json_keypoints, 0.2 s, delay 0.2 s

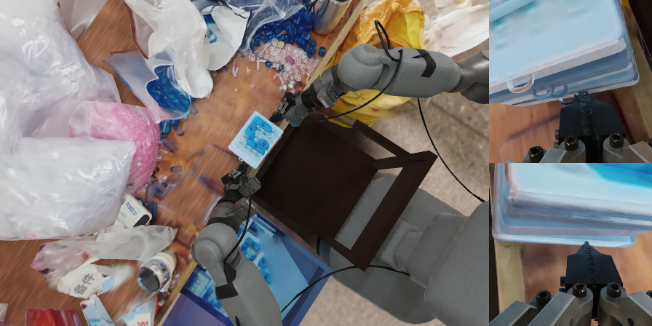R 595 -51 53, 42 57 -70, 90 -16 41, 0. L 588 95 47, 23 -63 -75, -91 14 -39, 0. Camera 546 129 959, 4 -4 -100, -83 -55 -1
{"right": {"points": [544.4, -119.1, 137.5, 586.2, -48.9, 49.0, 604.1, -52.1, 57.3]}, "left": {"points": [560.8, 169.9, 136.2, 578.9, 96.0, 42.8, 597.1, 93.2, 50.7]}}

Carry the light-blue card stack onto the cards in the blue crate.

{"right": {"points": [512.3, -75.5, 142.5, 550.6, -2.0, 55.1, 568.7, -4.4, 63.3]}, "left": {"points": [524.4, 196.5, 142.6, 544.7, 121.0, 50.9, 563.0, 118.7, 59.2]}}
